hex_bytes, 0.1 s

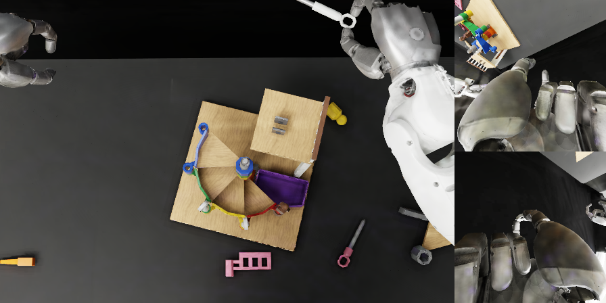R 195 739 360, -35 78 52, -39 38 -84, 18, tips -46 -81 194, -44 -106 194, -26 -77 96, -8 -80 90, 10 -86 79. L -291 779 312, 27 96 2, -10 0 100, 28, tips -48 77 194, -46 113 194, -25 79 99, -6 81 93, 14 87 84. Camera 1030, 0 98 20, 100 0 0

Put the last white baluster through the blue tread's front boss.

7FB8037FB7F47F97F9FFF800800800800800800800800800800800800800800800800800800800800800B06800800800800800800800800800800800800800800800
